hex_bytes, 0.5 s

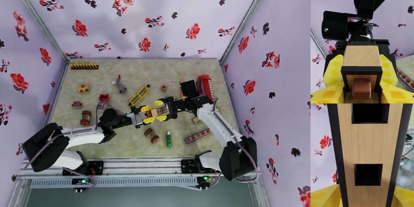R 23 692 340, -92 38 -7, 25 45 -86, 48. L 3 671 320, 97 -13 21, 25 43 -87, 31. Camera 912, 2 88 48, 100 -2 0

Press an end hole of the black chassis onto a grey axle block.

7FB8026BE8007FE7FB7C28037F9800800800800FFF
